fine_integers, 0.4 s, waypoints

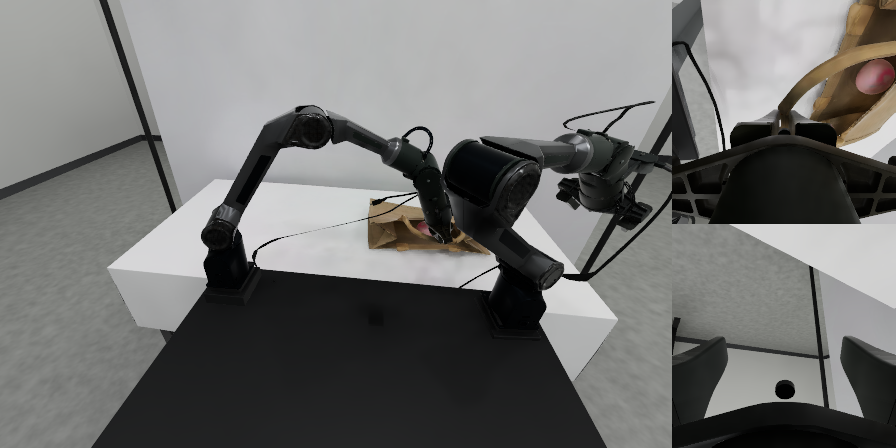R 132 -477 269, 45 -56 -70, 80 59 4, 87. L 185 -189 144, 28 -35 -89, 95 25 21, 10. Camera -482 -23 577, 84 14 -53, 17 -99 0
13200,-47679,26869,10933,21157,-4092,8670,18468,-18901,14445,16877,20830,-1324,960

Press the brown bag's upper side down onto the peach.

12980,-47675,26639,10756,21433,-4076,8786,18383,-19769,15015,17051,20465,-1520,0
